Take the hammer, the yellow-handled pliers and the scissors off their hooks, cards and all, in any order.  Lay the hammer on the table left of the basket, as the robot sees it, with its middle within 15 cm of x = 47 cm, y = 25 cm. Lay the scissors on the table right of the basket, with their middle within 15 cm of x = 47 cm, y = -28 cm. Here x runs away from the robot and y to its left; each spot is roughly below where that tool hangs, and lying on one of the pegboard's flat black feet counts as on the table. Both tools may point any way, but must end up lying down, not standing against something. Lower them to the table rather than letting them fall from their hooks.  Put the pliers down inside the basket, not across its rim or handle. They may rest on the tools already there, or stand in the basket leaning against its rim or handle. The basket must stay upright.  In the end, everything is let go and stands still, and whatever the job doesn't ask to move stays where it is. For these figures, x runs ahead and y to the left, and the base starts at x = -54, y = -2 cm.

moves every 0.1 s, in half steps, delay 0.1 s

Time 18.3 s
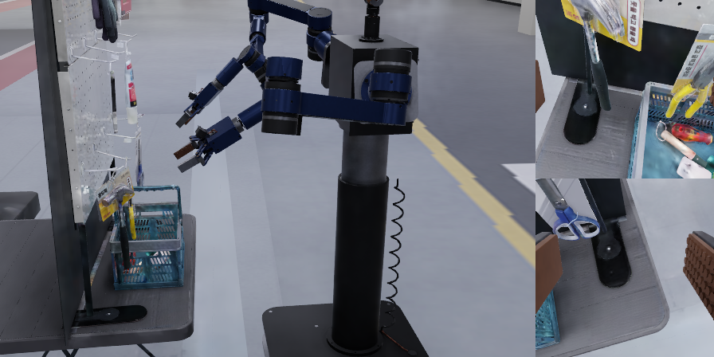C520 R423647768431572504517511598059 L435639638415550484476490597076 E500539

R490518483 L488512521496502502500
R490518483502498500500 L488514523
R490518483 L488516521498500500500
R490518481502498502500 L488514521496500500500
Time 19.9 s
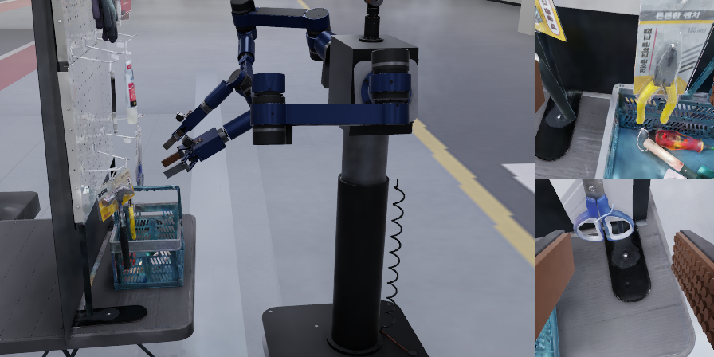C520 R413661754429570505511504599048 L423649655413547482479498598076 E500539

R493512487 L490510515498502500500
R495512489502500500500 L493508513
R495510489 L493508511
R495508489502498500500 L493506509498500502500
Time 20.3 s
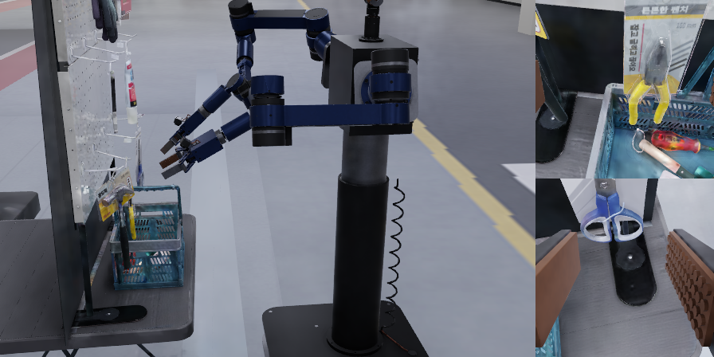C520 R411664752428569506511503599043 L421651658413547482479499598076 E500539

R495508493 L495506508
R495508493 L497506510
R497506494 L495504508
R499506494502498500500 L495504506
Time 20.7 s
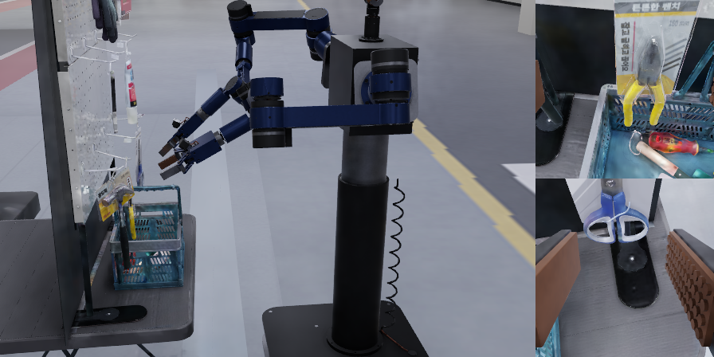C520 R410665750428569506510502599043 L420652659413546482479499598076 E500539

R497504494 L497504506498502500500
R496504496 L497504506
R496504496 L497504506
R498504496 L497502506
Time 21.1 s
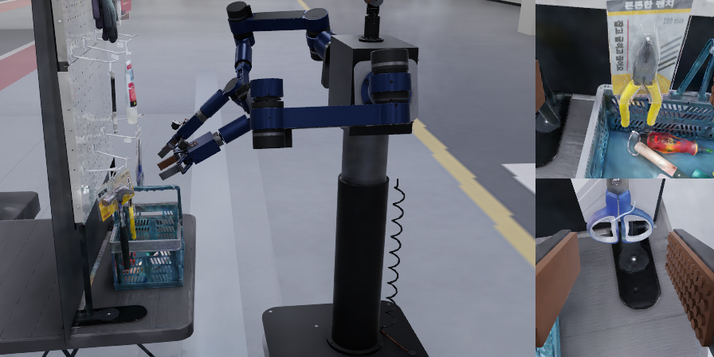C520 R409666749428569506509501600043 L419653661413546482480500598076 E500539

R498504496 L498502504
R498504498 L498502502
R498502498502500502500 L498504504
R498502498 L498502504
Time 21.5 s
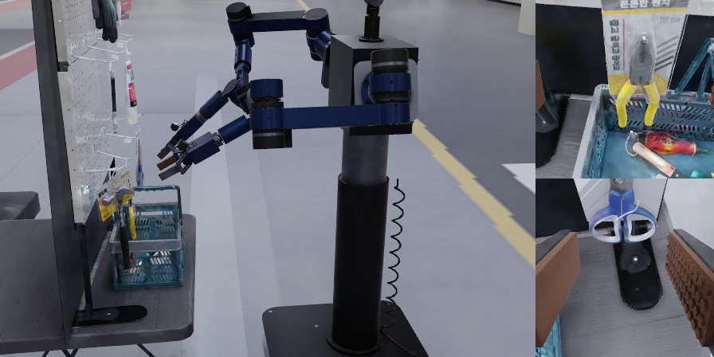C520 R409667749427569506509501600043 L419653662413546482480500598076 E500539

R498504496 L498502504
R498504496 L498502504
R498504498 L498502504498500500500
R498502498 L498502504
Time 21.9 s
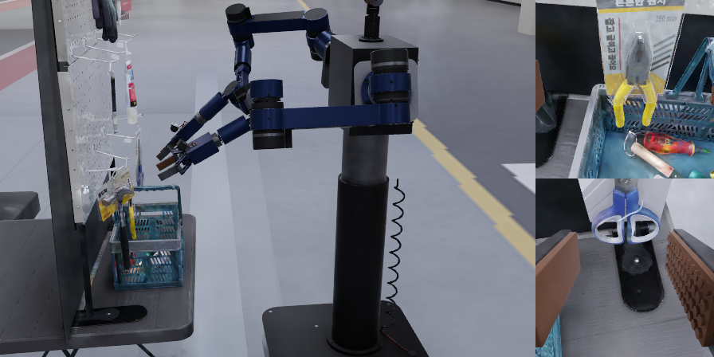C520 R409668748427568506509501600043 L418654662413546482480500598076 E500539

R498502498 L498502504
R498502496502498500500 L498502504
R498502498 L500502502
hold
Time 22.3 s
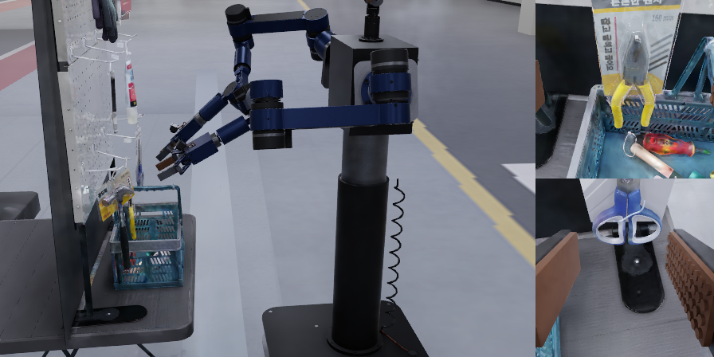C520 R408668748427568506509500600043 L418654663413546482480501598076 E500539

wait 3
R492504501 L488500499
R484508502 L476500500
R479508504 L472498497
R479506504 L472498497
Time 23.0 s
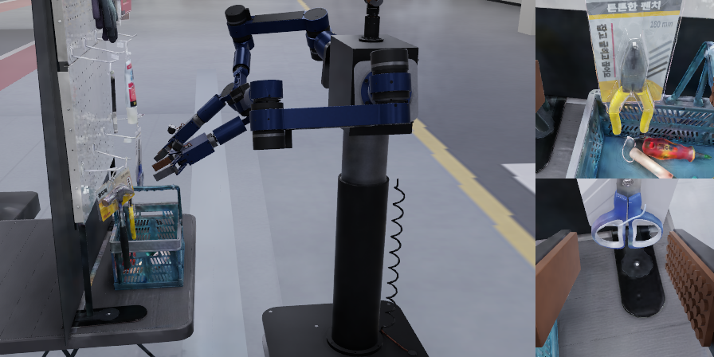C520 R406669748427568506508500600043 L414654663413546482480501598076 E500539

R479506504498498500500 L472498497498498502500
R479508504 L472498497
R479508506 L474498499
R483506504 L476498498
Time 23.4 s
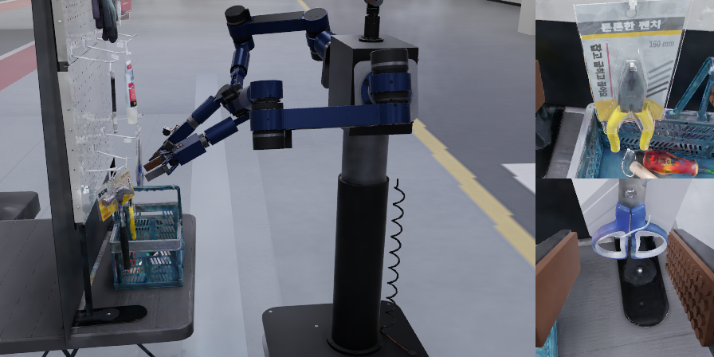C520 R401671748427568505507501600043 L408654662413545481479502598076 E500539

R483508504 L476498498
R482510502 L474498497
R484512502 L474502497
R486514503 L476504496
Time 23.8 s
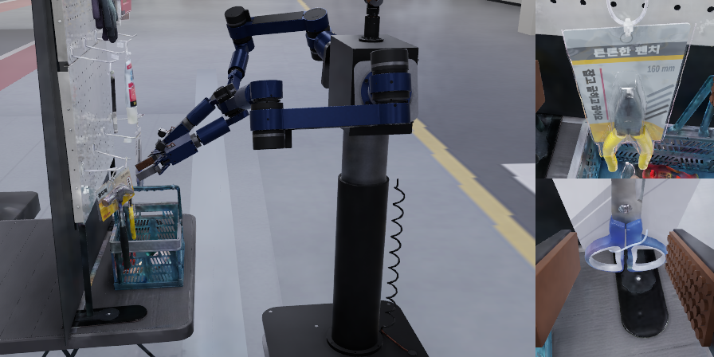C520 R397673749427568505507501600043 L402654662413544481480502598076 E500539

R492510501 L486502497
R494506501 L486504497
R492508501 L484508498
R492508501 L488506497
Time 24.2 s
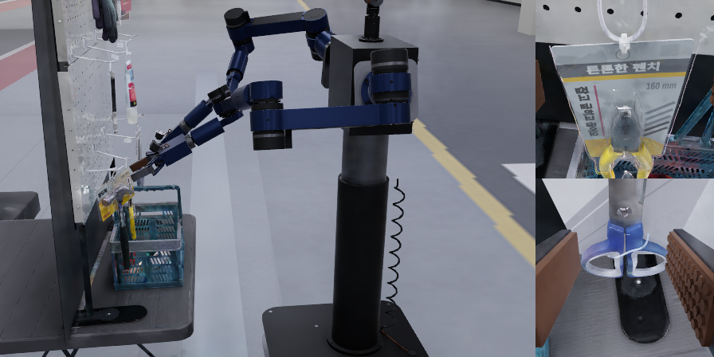C520 R395675749427568505508501600043 L399654662413545481479502598076 E500539

R492508501 L488506497
R492508501 L486508497
R494506499 L490506497
R494506501 L490506497
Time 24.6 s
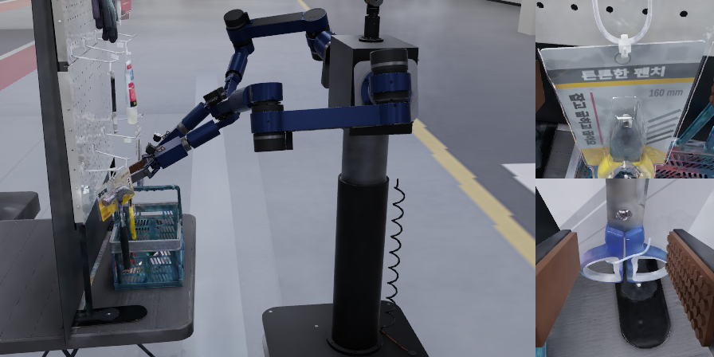C520 R394677749427568505508501600043 L396656661413545481479502598076 E500539

R494506501 L490506499
R494506501 L492504497
R494504499 L492504497
L496502500
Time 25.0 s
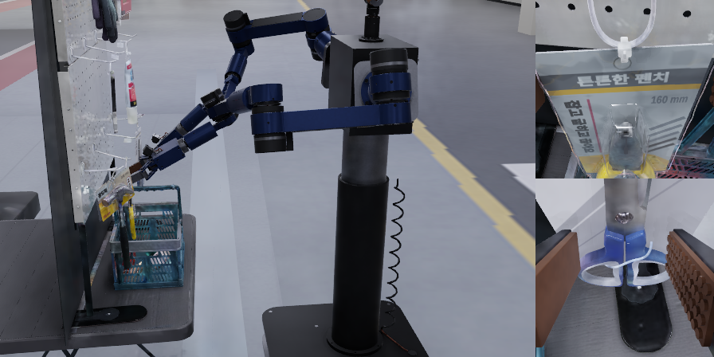C520 R392678750427568505508501600043 L394657660413545481479502598076 E500539

R500502500500500500493 L500500500500498500493
R500500500500500500493 L500500500500498500493
R500500500500500500487 L500500500500500500487
R500500500500500500487 L500500500500500500487
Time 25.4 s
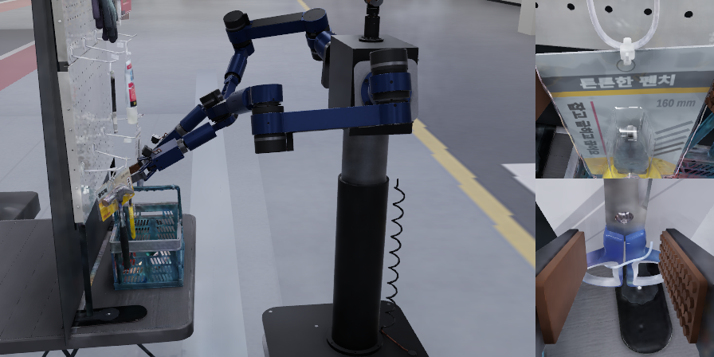C520 R392678750427568505507501600035 L394658660413545480479502598071 E500539

R500500502500500500487 L500500500500500500493
R500500500500500500487 L500500500500500500493
R500500500500500500487 L500500500500500500493
R500500500500500500488
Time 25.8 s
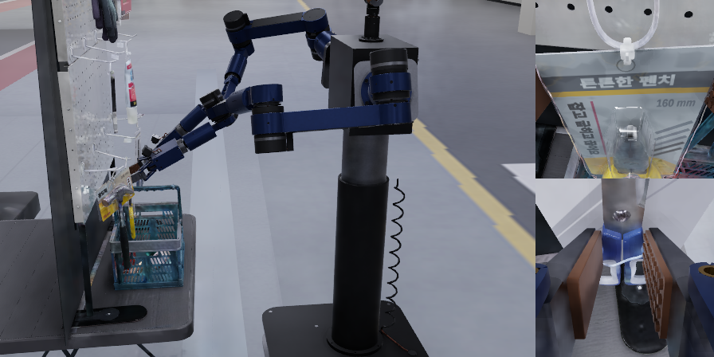C520 R392678749427568505507501600020 L394658660413545480479502598071 E500539

R500500500500500500493
R500500500500500500493
R500494500500500500493 L498492500
R500486500 L498482500
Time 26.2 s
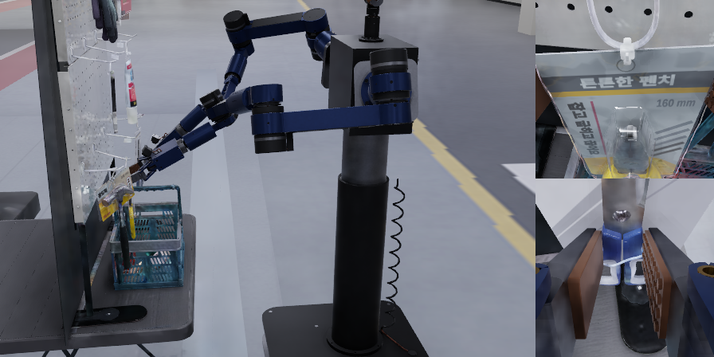C520 R392678749427568505507501600020 L394658661413545480479502598071 E500539

R500484500 L500478500
R500484500 L500480500
R498490500 L500488500
L500496500
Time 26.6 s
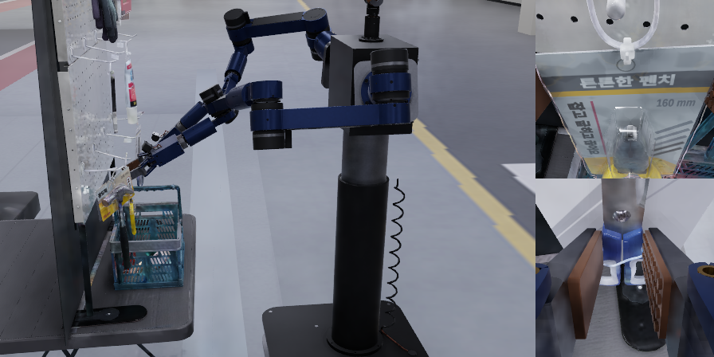C520 R392676749427568505507501600020 L394654661413545480479502598071 E500539

hold
hold
R512498501 L508498501
R522494502 L518498502
R526494503 L520498502
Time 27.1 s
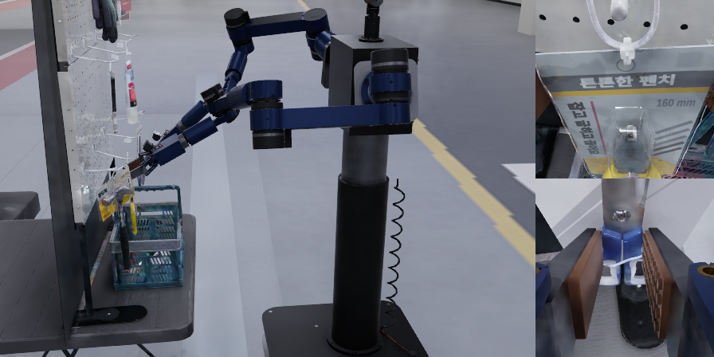C520 R394675749427569505507500600020 L395654661413545480479502598071 E500539

R526496503 L520498502
R526498503 L522498502
R524498502 L520498504
R516508500488510499490 L518498504
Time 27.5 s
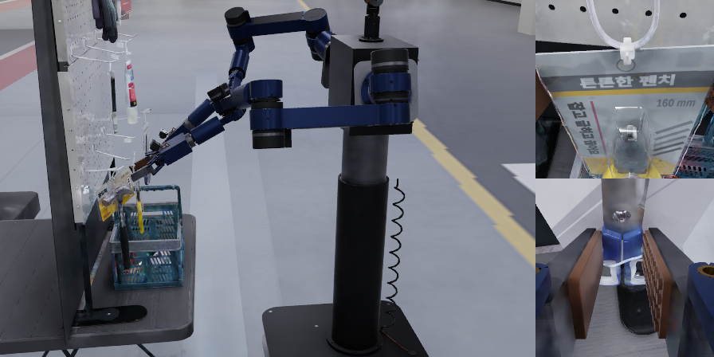C520 R399674750427568505507501600020 L400654661413545480479502598071 E500539

R510518497478518500490 L520498502
R502524496476520502490 L514506499500504498490
R496526496474522499490 L508514499500506496490
R494526495474522499490 L501518494502504496490
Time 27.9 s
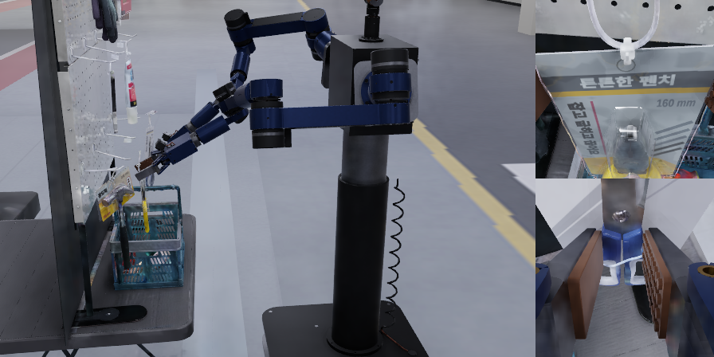C520 R401677750427569503521517596020 L403654662413546482481502598071 E500539

R492524495474522501490 L494520495502504496490
R494526495474522499490 L495520493501506494490
R494526495474522499490 L495520493501506494490
R493524493472522499490 L493518493500504496490
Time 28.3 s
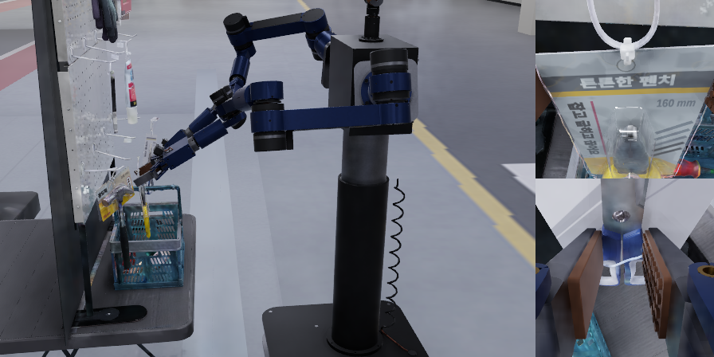C520 R399683748428569502537536585020 L402658661414549486485501599071 E500539

R495526493472522499490 L494518495500506496490
R494526495474524499490 L494520495503506494490
R494526495474524499490 L493520491503504494490
R495524493474522499490 L493518493500504496490
